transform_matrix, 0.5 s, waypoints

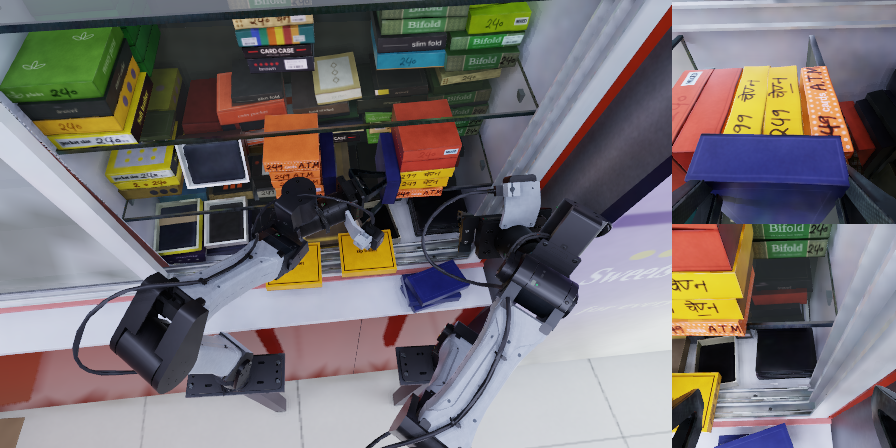R 193 -271 314, 85 2 -53, 3 -100 2, 98. L 279 -97 284, 38 -93 0, 1 0 -100, 68. Camera -147 15 896, 50 -2 -87, -5 -100 -1
right matrix: 0.526 0.033 0.850 0.193 0.037 -0.999 0.017 -0.271 0.849 0.022 -0.527 0.314; gripper: 0.098
left matrix: -0.927 0.010 0.375 0.279 -0.375 -0.001 -0.927 -0.097 -0.009 -1.000 0.005 0.284; gripper: 0.068

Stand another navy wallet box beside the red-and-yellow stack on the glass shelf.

right matrix: 0.526 0.034 0.850 0.193 0.037 -0.999 0.017 -0.271 0.850 0.022 -0.527 0.314
left matrix: -0.924 -0.013 0.383 0.281 -0.383 0.016 -0.924 -0.095 0.006 -1.000 -0.020 0.271; gripper: 0.098
